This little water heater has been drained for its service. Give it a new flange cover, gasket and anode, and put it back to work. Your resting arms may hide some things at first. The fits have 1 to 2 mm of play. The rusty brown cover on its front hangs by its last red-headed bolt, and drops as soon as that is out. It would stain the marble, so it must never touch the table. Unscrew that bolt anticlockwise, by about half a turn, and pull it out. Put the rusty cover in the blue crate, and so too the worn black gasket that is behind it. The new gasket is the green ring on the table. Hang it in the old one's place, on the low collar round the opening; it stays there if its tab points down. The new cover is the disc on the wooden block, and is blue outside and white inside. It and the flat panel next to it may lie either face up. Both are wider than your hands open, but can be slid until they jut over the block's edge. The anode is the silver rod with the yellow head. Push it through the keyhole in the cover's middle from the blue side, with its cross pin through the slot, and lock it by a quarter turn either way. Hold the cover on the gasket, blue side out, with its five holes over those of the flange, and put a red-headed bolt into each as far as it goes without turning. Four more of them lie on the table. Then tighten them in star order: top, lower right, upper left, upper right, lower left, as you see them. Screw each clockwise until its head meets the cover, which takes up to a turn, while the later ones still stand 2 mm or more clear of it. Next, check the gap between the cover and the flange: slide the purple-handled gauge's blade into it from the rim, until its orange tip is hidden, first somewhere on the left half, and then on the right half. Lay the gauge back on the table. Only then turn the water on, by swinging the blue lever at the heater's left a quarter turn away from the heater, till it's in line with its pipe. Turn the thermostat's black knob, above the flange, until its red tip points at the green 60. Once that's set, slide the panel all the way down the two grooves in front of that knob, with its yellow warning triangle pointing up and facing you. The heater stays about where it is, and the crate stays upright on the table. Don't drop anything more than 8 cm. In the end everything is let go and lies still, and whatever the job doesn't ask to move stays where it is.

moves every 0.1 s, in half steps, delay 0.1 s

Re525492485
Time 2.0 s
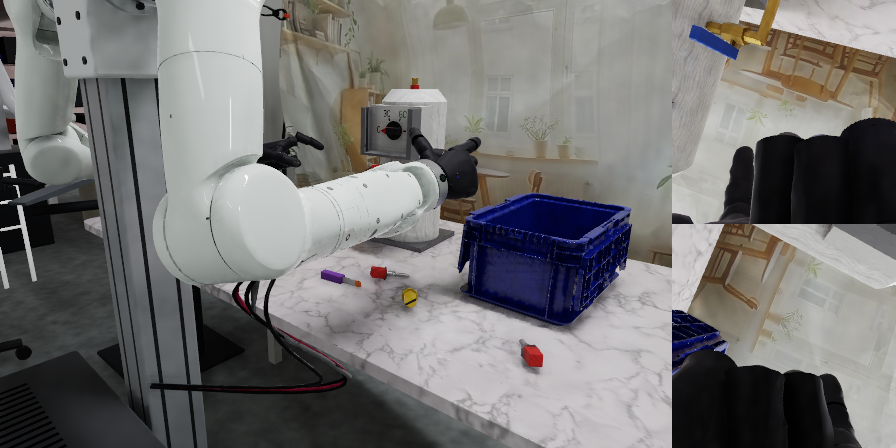C517 R548535466482477595404481477091e477533349 L481553540581550469545481587095e365532472

Re550482475
Re563474471
R496500504e565472475
R494500505e564470481
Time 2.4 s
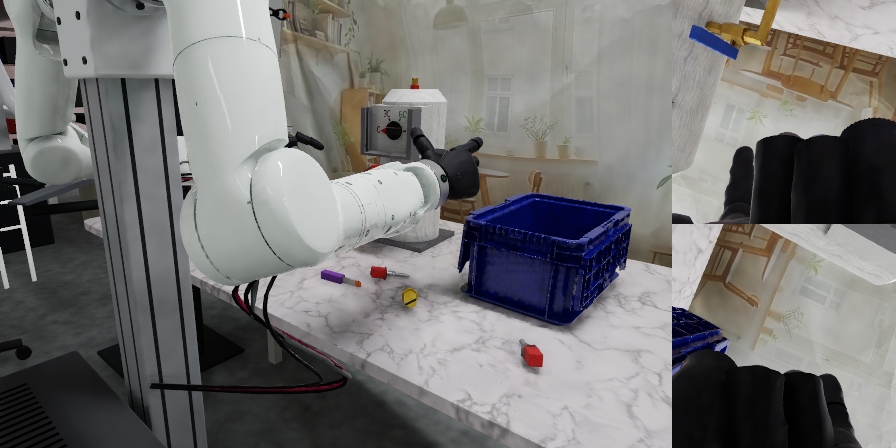C517 R549535466483476596404481478091e485530346 L481553540581550469545481587095e365532472

R494500505e564468484
Re573460484
R500504497e580454486
R502506496
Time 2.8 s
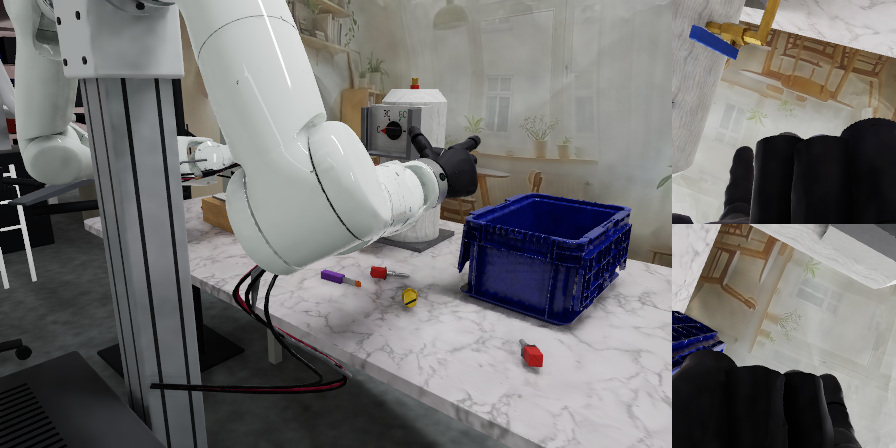C517 R548535467481476595404482477091e495525343 L481553540581550469545481587095e365532472

R503506494
R506506492
R507504493
R504502496
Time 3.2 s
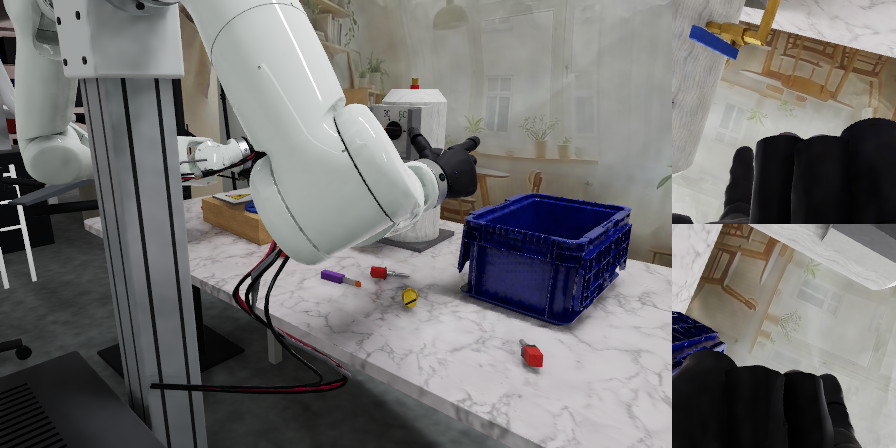C517 R548535467481476595405482477091e500522342 L481553540581550469545481587095e365532472

hold
hold
hold
hold
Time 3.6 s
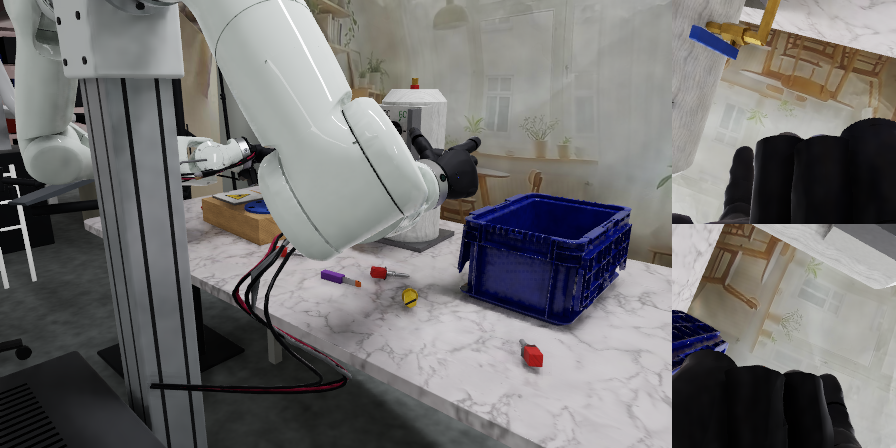C517 R548535466482477595404481477091e502521342 L481553540581550469545481587095e365532473

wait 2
R489504502508496529485 L513494479516516515486
R477508508514494556485 L527488458536532530486
R469506507516492564478 L536478450544540533485
R470504506518492566485 L537478449543540534492
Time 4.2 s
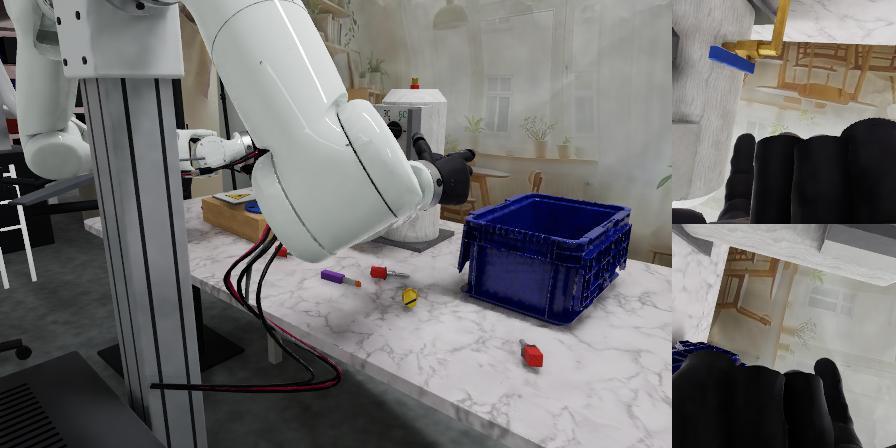C517 R545537467486467593413459473072e500522341 L484553535569565468559476577078e364529478

R473504506516492564479 L537480449544538535487
R473506506515492560486 L537476449544540535491
R474508505512494560481 L537476446543540534486
R476514506512494563488 L537476449544538533491
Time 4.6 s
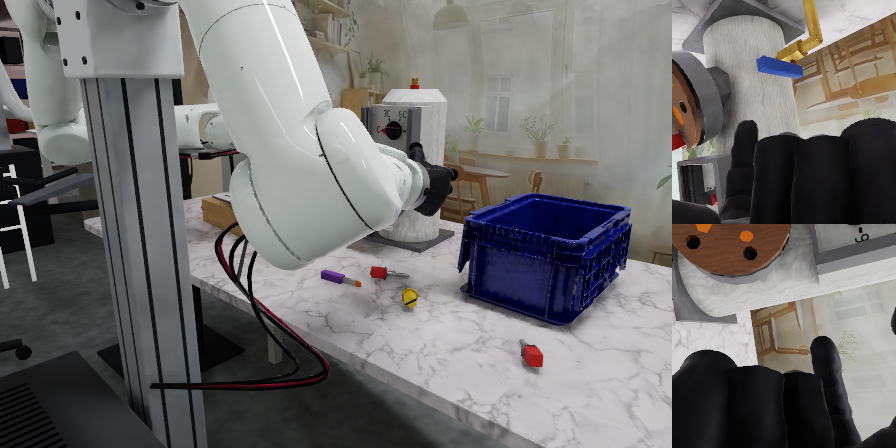C517 R540539469501453588442428462041e496523340 L490550525540588476584475549059e366524489

R476514506512494566495 L536478453541538530487
R476520506510494567500 L533480456539538527491
R476522506512494568500 L530482464542538524486
R477526508512492571500 L528484463543540523491
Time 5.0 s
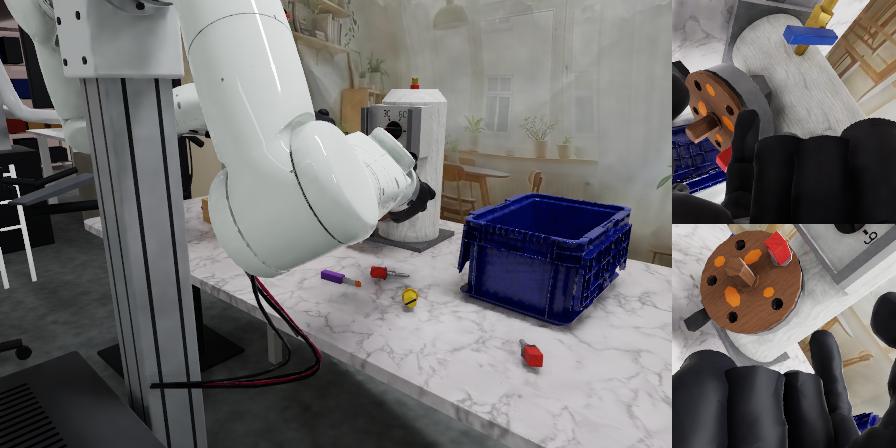C517 R534543471521451585485413454031e491525341 L496547516515599497597486519039e374520498

R480530505509494571500 L527484464543542520500
R481532506506494571500 L527484467543544520500
R483532508506494568500 L524486470546548517500
R486530508508494567500 L522488474546550514500
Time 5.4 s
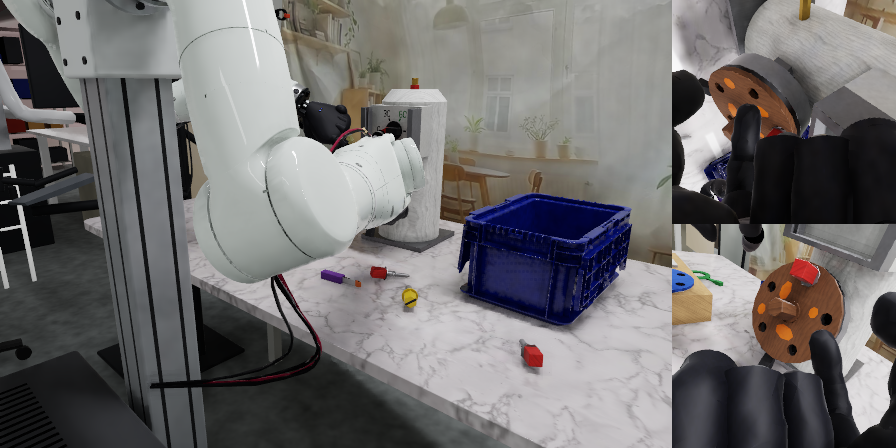C517 R528549472539462584533421449031e488529344 L501545510503597525599500486032e383515505

R484532507506494568500 L516494477548552513500
R484534507505494567500 L516494479548554513500e535428549
R486534508506494565500 L512496481546554512500e531416551
R484534509506494565500 L506496495548552510500
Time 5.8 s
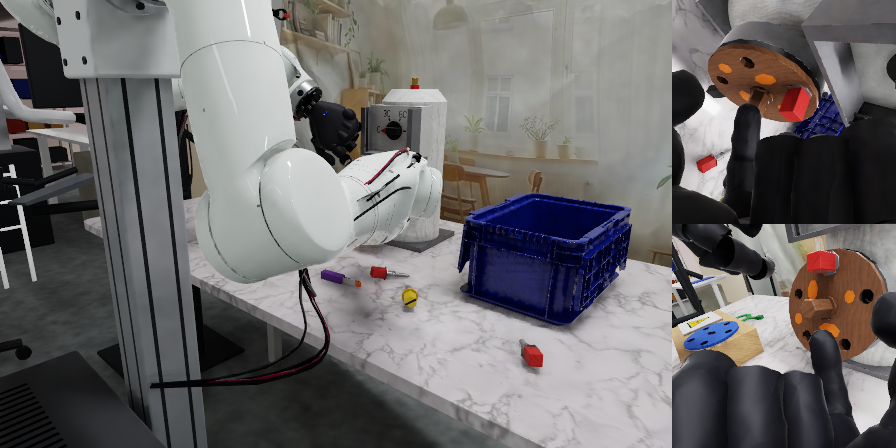C517 R524555474549481585569450448031e487531349 L504544504511584553587518453032e391505512

R491524505503498538500 L504498493545550510500
R499512501500500511500 L506498492545550510500
L507498490545550510500e537418525
L509498486543550511500e540414520
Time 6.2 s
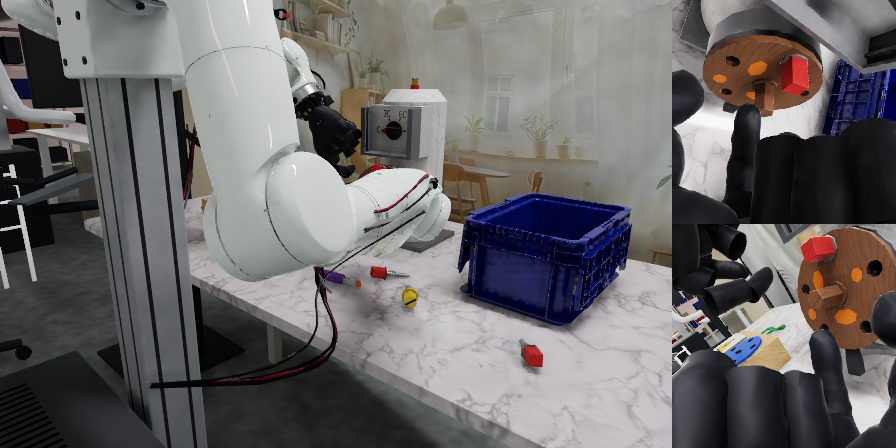C517 R522558475551490585580468448031e487532351 L506543503529565570564542435032e397492518

L503496494528530507500
L501498499510510502500
hold
hold
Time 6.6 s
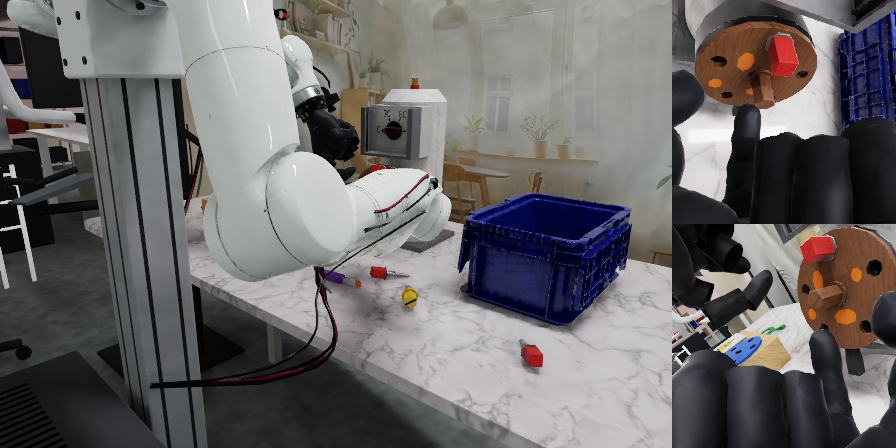C517 R522558475551491585580469448031e487532352 L507543501540555574550554433032e402482520

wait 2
L519504494514508517500
L537506487527516535500
L556500478534522539500
L554502482537520539500
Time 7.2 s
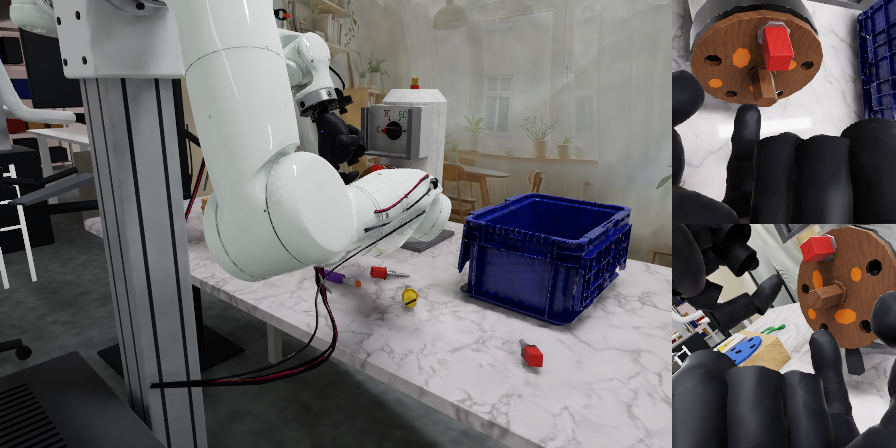C517 R522558475551491585580469448031e487532352 L510544500537552577536568436032e414477517

L547504492533516532500e621422431
L542506499527514526500e600432426
L537506523516508515500
L534510531507502504500
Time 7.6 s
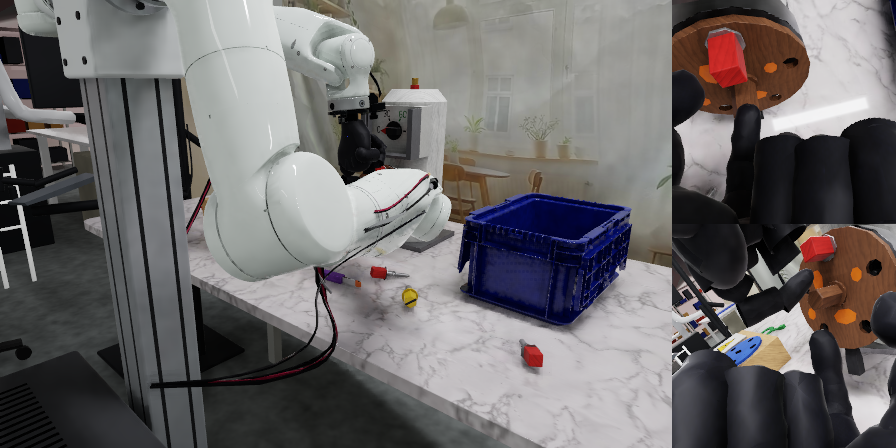C517 R522558475551491585580469448031e487532352 L519546497535545582512584448032e435465506

L516508526503498500469
L508504512504500499469
L504502510504500499485
L503500509503500497486
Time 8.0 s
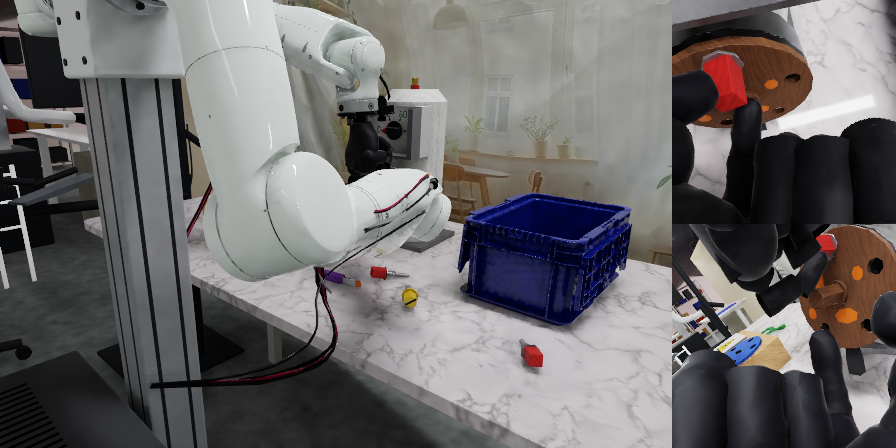C517 R522558475551491585580469448031e487532352 L522547500535545582511585449018e439464503

L503500509503500497486
L504500507487490480490
L504500507470482462490
L501500507461478452490e409548566
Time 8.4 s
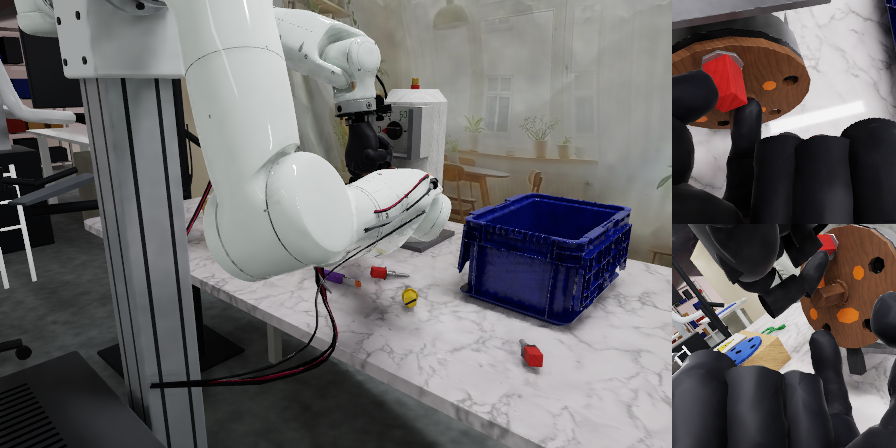C517 R522558475551491585580469448031e487532352 L522547500536547581520581444018e435467506

L500500508461476452490e406552555
L498500510463476452490
L497500508462474453490
L497500508462474453490
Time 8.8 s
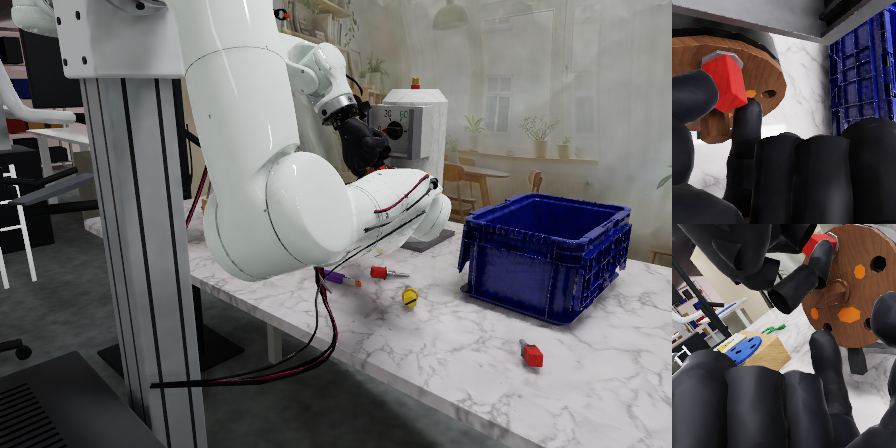C517 R522558475551491585580469448031e487532352 L523547499541556572552550431018e417478516

L497502508462476453490
L497502508461476455490
L495502510462474456490
L495504510462474456490
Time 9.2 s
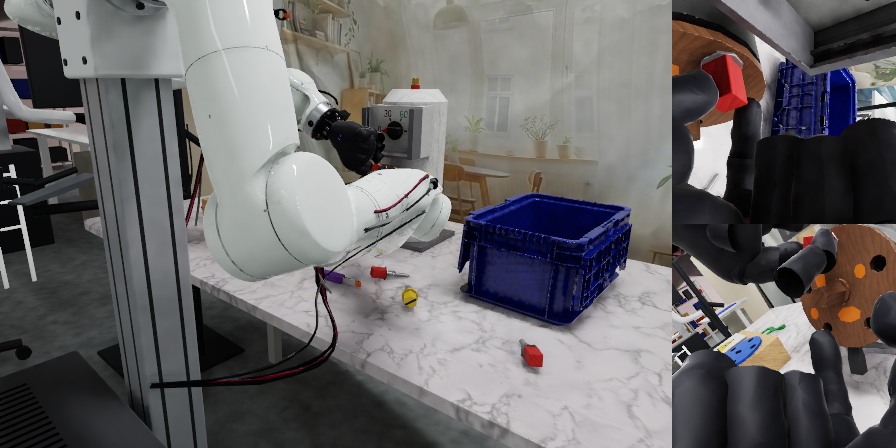C517 R522558475551491585580469448031e487532352 L523546499550560563573510432018e402491518

L494504508461476455490
L494504508461476455490
L496506507460474458490
L497506508475484477516
